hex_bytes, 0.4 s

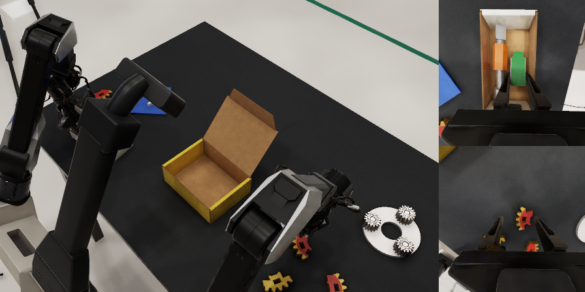R 177 901 505, -8 96 27, 96 0 27, 64. L -378 939 842, 46 82 -35, -61 0 -79, 27. Camera 964, 0 76 65, 100 0 0

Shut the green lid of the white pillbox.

75C8758187F4785816570800800800801800801FF5
